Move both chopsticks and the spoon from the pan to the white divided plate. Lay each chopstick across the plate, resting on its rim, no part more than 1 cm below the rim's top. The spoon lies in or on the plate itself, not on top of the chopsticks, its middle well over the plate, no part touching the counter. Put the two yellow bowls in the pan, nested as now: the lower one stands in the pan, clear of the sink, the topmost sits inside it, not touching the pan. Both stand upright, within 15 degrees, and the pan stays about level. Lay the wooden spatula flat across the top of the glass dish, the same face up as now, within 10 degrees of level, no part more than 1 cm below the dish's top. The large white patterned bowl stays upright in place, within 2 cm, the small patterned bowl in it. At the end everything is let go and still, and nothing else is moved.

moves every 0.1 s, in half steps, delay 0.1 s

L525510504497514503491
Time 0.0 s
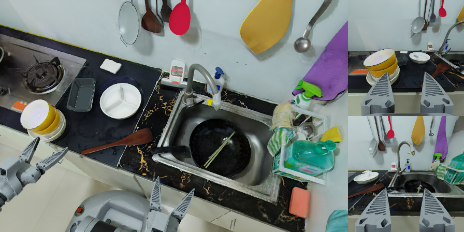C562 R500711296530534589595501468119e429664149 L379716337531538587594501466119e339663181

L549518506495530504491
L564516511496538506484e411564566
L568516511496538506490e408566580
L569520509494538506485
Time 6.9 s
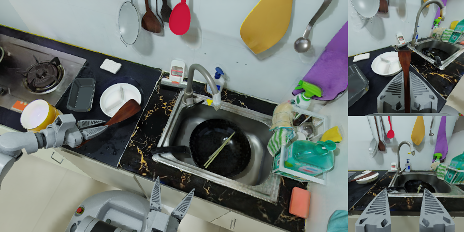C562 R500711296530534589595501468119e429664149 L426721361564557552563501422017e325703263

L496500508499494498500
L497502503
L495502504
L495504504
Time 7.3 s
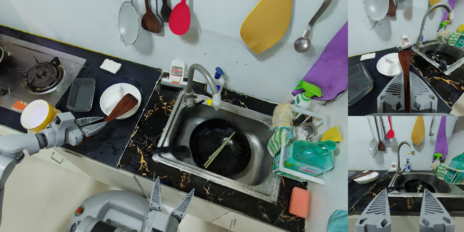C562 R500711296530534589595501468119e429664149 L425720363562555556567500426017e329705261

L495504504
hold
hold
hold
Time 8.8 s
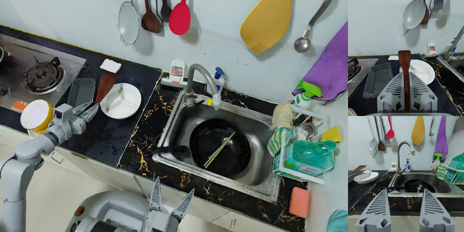C562 R500711296530534589595501468119e429664149 L412717384532545583593501464017e353711250

L457492545499460496500
L455496540495460498500
L455496535493460498500
L457496533490462497500
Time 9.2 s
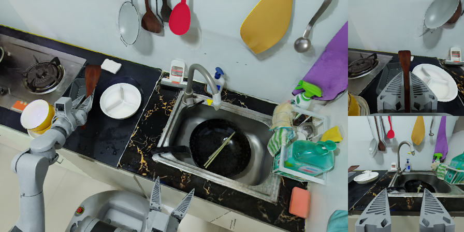C562 R500711296530534589595501468119e429664149 L402717393507547588600500492017e370711252

L458498532490462497500
L473496520495478498500e522492537
L483502517496484499500
L468514518494478500500
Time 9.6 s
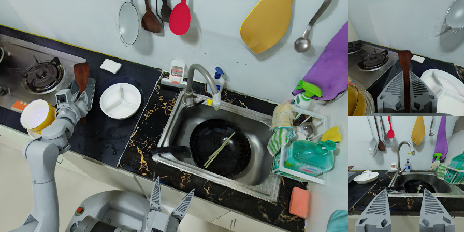C562 R500711296530534589595501468119e429664149 L395717397489552585599500514017e382707259

L475512520495478498500
L482504515497486499500
L493508509
L497514503497498499500
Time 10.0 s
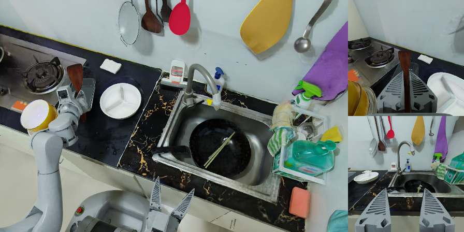C562 R500711296530534589595501468119e429664149 L391720400479555581597500525017e383706264

L496516501e478506510
L496514501e476508509
L488512502
L492512501498498501500
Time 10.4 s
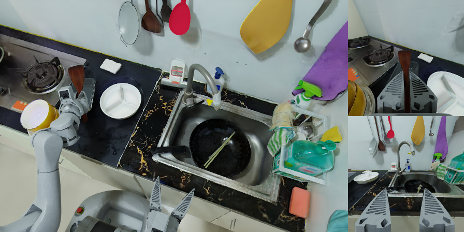C562 R500711296530534589595501468119e429664149 L391722400479556580597500525017e381707266

L494512500
L496512499
L497510499
L497506499e487504505
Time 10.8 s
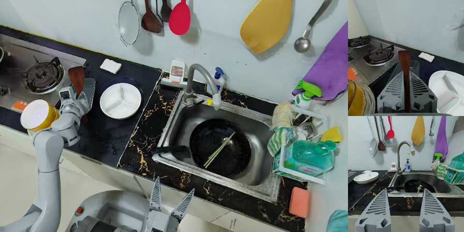C562 R500711296530534589595501468119e429664149 L390724400479557579597501525017e380707266

Le488502507
L492500503
hold
hold
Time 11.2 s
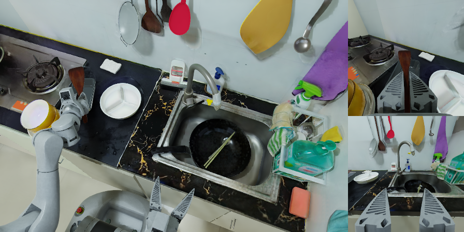C562 R500711296530534589595501468119e429664149 L390725400479557579597501525017e379708266

hold
hold
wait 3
L499504503
L500508506
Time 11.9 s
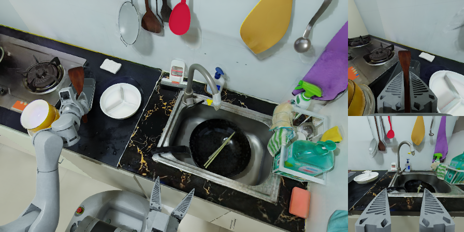C562 R500711296530534589595501468119e429664149 L390725401478557579597501526017e379708266

L501510508
L501510508
L502506506499500498524
L503502503499500498524
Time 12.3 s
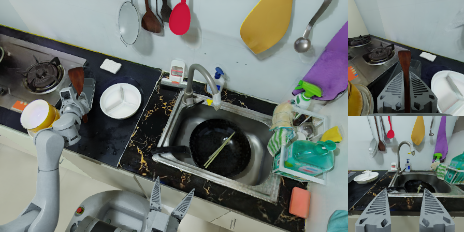C562 R500711296530534589595501468119e429664149 L389727402478557579596501526021e378708266

L506500500499500498515
L504502501
L502502499e491502503
Le491502503
